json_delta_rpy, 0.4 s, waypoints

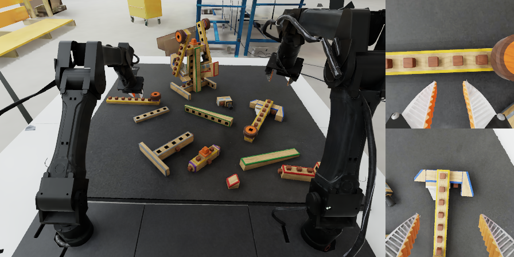R 483 -304 207, 41 -18 -89, -46 -89 -3, 63. L 597 268 68, 45 -6 -89, -9 -100 3, 28. Camera -218 11 557, 77 0 -64, 1 -100 1

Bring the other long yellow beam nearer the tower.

{"right": {"position": {"x": 0.0, "y": 0.0, "z": 0.4}}, "left": {"position": {"x": 4.9, "y": 15.4, "z": 0.8}, "rotation": {"roll": 1.4, "pitch": -1.2, "yaw": 1.8}}}
